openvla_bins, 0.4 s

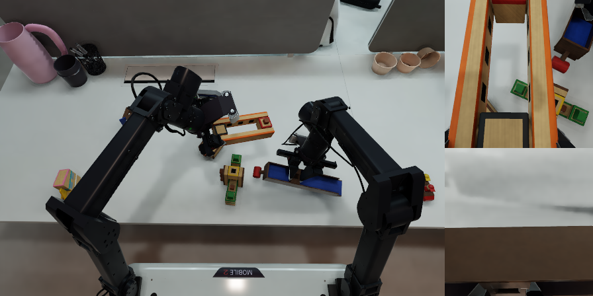R 215 87 803, -23 73 64, 97 23 9, 28. L -9 -43 724, 56 19 81, 26 88 -39, 67. Camera 865, -4 -46 -89

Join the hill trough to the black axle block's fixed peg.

128 142 135 118 136 126 0 128 128 128 128 128 128 76
